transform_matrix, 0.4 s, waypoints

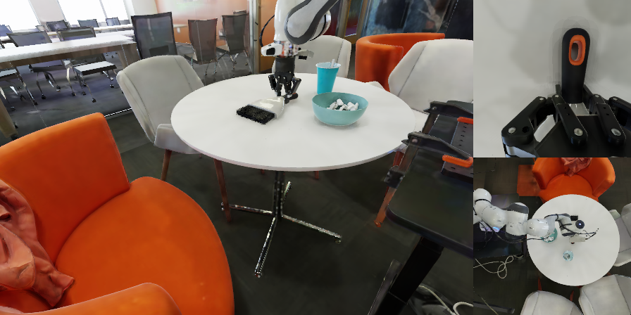R 679 -159 20, 0 -1 -100, -100 4 0, 36. Camera 186 618 359, 59 -58 -56, -73 -68 -6
matrix: -0.041 -0.999 0.003 0.679 -0.999 0.041 -0.006 -0.159 0.005 -0.003 -1.000 0.020; gripper: 0.036

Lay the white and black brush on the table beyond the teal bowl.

matrix: -0.031 -1.000 -0.003 0.680 -1.000 0.031 0.001 -0.155 -0.001 0.003 -1.000 0.018; gripper: 0.000
